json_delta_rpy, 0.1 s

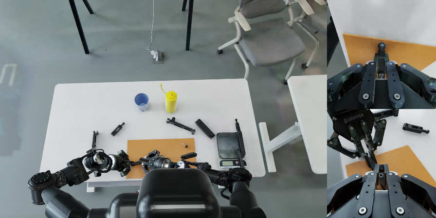R 276 115 81, 28 74 -61, 94 -35 0, 12. L 269 177 28, 10 -49 -87, 98 22 -1, 14. Camera 34 -2 1272, 41 1 -91, 0 -100 -1

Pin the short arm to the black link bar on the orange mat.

{"right": {"position": {"x": 0.2, "y": 0.6, "z": -1.0}, "grip": 0.00}, "left": {"grip": 0.00}}
